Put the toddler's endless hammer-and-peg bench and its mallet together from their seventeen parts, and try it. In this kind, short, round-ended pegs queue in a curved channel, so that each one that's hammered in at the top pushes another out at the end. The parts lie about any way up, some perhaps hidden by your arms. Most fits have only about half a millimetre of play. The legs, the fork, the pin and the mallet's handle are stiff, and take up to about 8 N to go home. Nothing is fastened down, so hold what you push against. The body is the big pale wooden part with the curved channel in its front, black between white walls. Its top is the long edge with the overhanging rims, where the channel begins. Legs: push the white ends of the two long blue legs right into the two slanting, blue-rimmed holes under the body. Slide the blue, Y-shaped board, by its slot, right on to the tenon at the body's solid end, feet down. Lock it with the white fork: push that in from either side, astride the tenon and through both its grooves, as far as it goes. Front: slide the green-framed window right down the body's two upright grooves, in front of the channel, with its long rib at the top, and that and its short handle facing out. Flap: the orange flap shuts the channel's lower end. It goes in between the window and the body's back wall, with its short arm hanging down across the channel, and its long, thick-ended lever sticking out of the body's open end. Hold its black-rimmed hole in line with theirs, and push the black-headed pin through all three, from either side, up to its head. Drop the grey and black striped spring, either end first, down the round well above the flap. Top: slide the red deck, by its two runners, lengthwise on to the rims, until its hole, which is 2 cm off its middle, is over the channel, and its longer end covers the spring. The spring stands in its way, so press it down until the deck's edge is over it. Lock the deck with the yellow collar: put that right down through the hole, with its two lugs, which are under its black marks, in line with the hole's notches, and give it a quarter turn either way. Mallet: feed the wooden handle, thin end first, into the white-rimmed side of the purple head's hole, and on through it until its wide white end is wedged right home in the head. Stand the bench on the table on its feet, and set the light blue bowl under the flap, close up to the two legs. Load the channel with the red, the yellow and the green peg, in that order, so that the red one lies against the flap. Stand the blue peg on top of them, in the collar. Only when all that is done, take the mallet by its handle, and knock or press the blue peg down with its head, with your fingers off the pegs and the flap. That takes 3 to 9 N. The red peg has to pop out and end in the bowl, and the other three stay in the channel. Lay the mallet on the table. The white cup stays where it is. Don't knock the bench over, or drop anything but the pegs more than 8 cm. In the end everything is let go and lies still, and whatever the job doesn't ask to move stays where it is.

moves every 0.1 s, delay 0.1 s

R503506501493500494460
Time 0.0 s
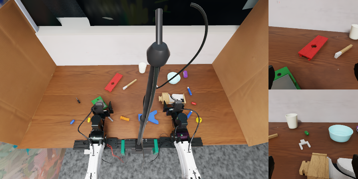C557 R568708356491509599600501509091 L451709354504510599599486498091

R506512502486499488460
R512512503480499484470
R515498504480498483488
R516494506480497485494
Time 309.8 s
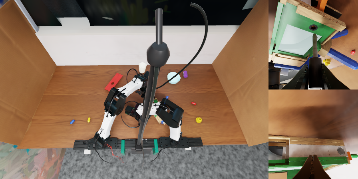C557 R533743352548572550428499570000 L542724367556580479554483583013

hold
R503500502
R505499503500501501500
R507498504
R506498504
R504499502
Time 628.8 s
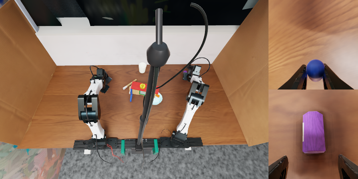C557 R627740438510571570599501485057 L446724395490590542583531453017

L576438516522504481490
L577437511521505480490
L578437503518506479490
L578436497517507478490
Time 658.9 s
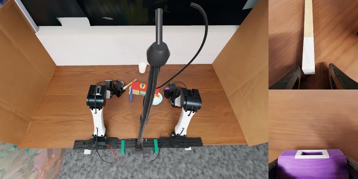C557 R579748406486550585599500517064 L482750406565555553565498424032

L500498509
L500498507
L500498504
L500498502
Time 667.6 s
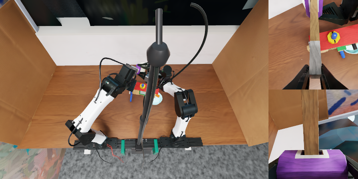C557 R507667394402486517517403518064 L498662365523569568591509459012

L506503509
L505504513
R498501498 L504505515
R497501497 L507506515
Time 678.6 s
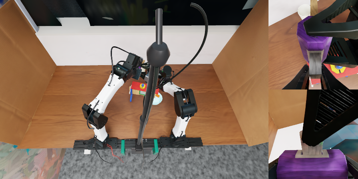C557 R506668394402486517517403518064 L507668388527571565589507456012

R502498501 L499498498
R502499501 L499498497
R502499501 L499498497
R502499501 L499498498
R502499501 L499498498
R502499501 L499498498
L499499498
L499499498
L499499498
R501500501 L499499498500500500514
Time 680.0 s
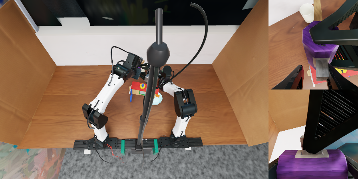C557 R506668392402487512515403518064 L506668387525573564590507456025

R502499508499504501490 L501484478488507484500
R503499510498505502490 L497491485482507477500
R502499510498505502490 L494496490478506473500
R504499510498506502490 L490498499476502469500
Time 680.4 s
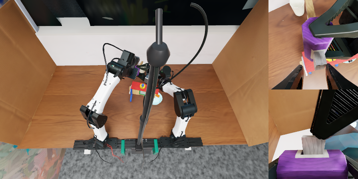C557 R505668391401487510515403518064 L501664383539576553588487453026

R504500510499505501490 L492502503474501467500
R503500508499504501490 L508505503472503463500
R502500504 L515505505472503461500
R501500502 L521502506472503460506
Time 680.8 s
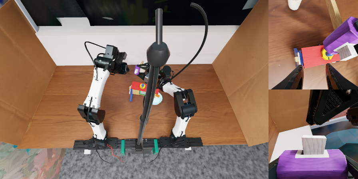C557 R506667393402486515517403518064 L492665389556572542583455467026

L523497508472502460506
L528495511472503460500
L529494512471503460500
L531496511470505461500
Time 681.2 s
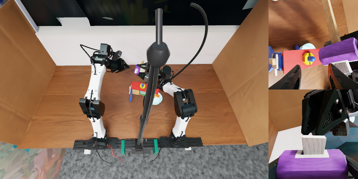C557 R506667394402486515517403518064 L494666396576557531563424484031

L531497509468506462500
L529498508466508464500
L527501506465510465500
L526504505468510470500
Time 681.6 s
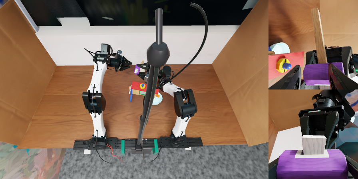C557 R506667394402486515517403518064 L500666404591536520536407503031

L525508502469511475500
L526513496477511483500
L528517494487510489500
L523515490490509493500
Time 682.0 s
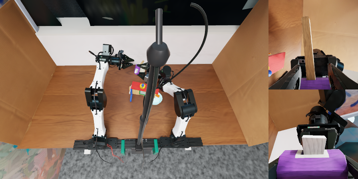C557 R506667394402486515517403518064 L503667409596522514521403512031

L519512486489508495500
L514507486491507495500
L512507487492507495500
L512506486492508496500
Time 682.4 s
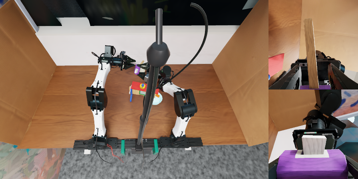C557 R506667394402486515517403518064 L505669409597522513520403516031

L512502486494508496500
L510501489496507496500
L507500494499505496500
L503502498499503498500
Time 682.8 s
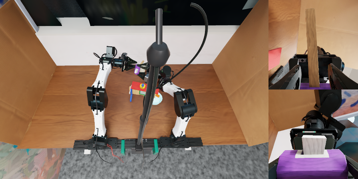C557 R506667394402486515517403518064 L508668406598519507518403517031

L501505499497501499500
L500506500
L500505501
L500504501
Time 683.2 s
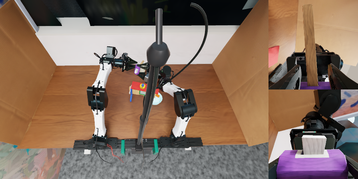C557 R506667393402486515517403518064 L508668405598518505517403519031

L500503501
L500503501
hold
hold
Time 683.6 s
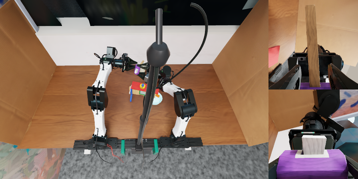C557 R506667393402486515517403518064 L508669406598518505517403520031

hold
hold
L509502501499499501500
L519505501496498502500
L523506500495498502500
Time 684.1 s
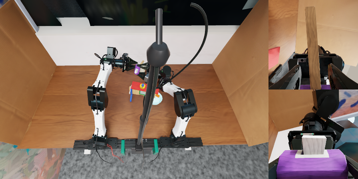C557 R506667393402486515517403518064 L511670406598518505517403519031

L522505500495498502500
L511502501497497502500
L503500502498497501500
L499500502499497501500
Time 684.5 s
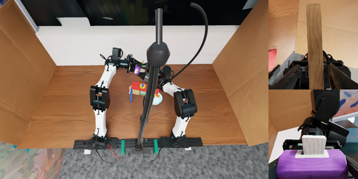C557 R506667393402486515517403518064 L517672406598520504518404522031

L498497501
L498495501
L498494500
L498493500
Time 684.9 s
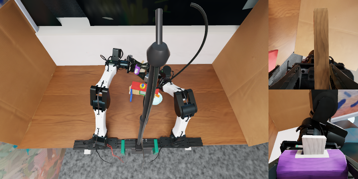C557 R506667393402486515517403518064 L517673406598520505518405524031

L498493499
L498493499
L498493499
L499493498501500500469
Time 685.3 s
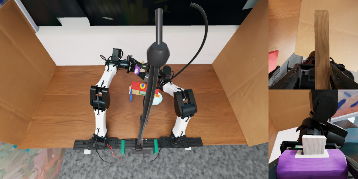C557 R506667393402486515517403518064 L517673407598521506519405524031

L499493498501500500469
R500498502 L499495498501500500487
R500498502 L500496498500501500487
R500498502 L500495498500501500487
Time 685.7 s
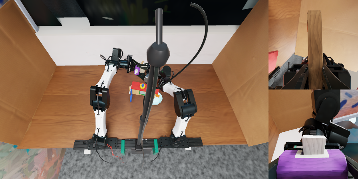C557 R506668393402486514516403519064 L517673406598521506519405523014

R500498502 L500495499
R501499503 L500496499
R501499503 L501497499
R501499503 L501497499
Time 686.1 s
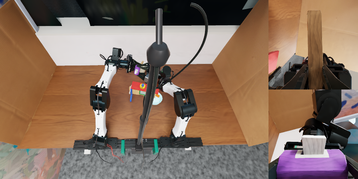C557 R506668393402486513516403518064 L517672406597522507520405522014

R501499503 L501497499
R501500503 L500498499
R501501503
R501501502
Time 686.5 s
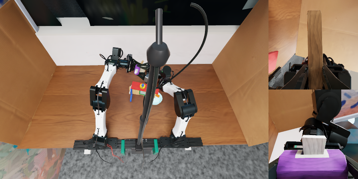C557 R506667393402486514517403518064 L517672406597522507520404522014

R500502502 L501500498
R500502502
R500502502
R501502502
R500502502
R500502502
R500502502
R499501499500499500490 L501502501500501499490
R498500497 L501503504501500500490
R497499494501497499490 L501504507502500501490
R495499491501496499490 L501506509503499502490
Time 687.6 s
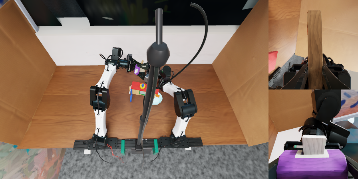C557 R506667393402485515517403517064 L517671407598521506519404522014

R493498487502494498490 L501509511504498503490
R491497483503492498490 L500510513505497503490
R489496479503490498490 L500513517506496504490
R488495475504488497490 L500515519506495505490
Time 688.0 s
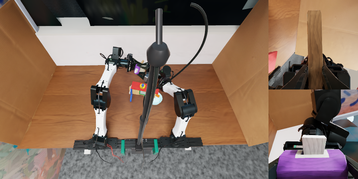C557 R506667394403485517518403517064 L517671408598520505519404522014

R488494472504486497490 L500518522507494506490
R486494468504484496490 L499521525507493507490
R484493464505482496490 L497525527507491509490
R482493459505480495490 L495529530506489510490
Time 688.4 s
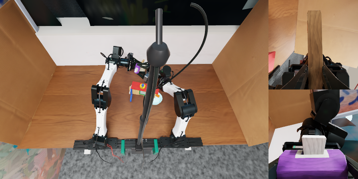C557 R506666395403484519519403515064 L518670408598519502518404520014

R482494459505480495490 L495529529506488510490
R482494459505480495490 L495529528506488510490
R482494459504479495490 L495530527505488510490
R482494459504479495490 L495530527505488510490
R488497469503484496490 L498523520506491508490
R494500479501489497490 L500515513506494506490
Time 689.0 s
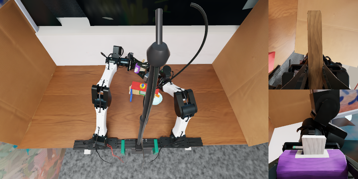C557 R506666395403484519519403514064 L518670408598518502518403519014

R499503488499493498490 L501510508505496504490
R503505496497496498490 L501504503505498502490
R503505495497496498490 L500505504505497503490
R501505493497495498490 L500505504505497503490
R500505492497494498490 L500505505505497503490
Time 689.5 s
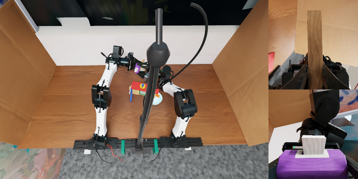C557 R506666395403484519519403514064 L518670408598518502518403519014

R500505492497494498490 L500505505505497503490
R500505492497494498490 L500505505505497503490
R499505492497494498490 L500505505505497503490
R500505493497495498490 L499505505505497503490
R499504493497495499490 L499505505505497503490
R499503494498496499490 L499505504503497503490
R499503496499497499490 L499504503501497502490
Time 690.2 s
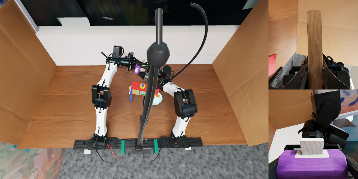C557 R506666394403485517518403517064 L519671409598519503519403515014

R499502496 L498503502
R498501496 L498501501
R499499496
R499499497
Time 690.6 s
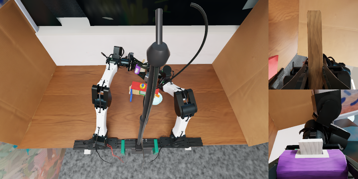C557 R506667394402486516517403518064 L519671409598520504519403515014

R499499497
R500499497
R500499498
R500499498
R500499498
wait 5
R495498491502496499490 L500506507500499502490
R490496484503493499490 L500512513500497503490
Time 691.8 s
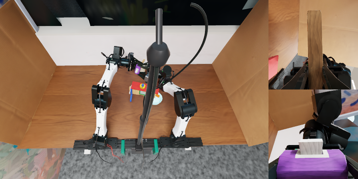C557 R507667394402486516517403518064 L519672409598521504520403516014

R486493476505490498490 L499517520500496505490
R482492469506486497490 L499525527500494506490
R479491464507484497490 L499531532500493507490
R476492458508481496490 L498537536499492508490
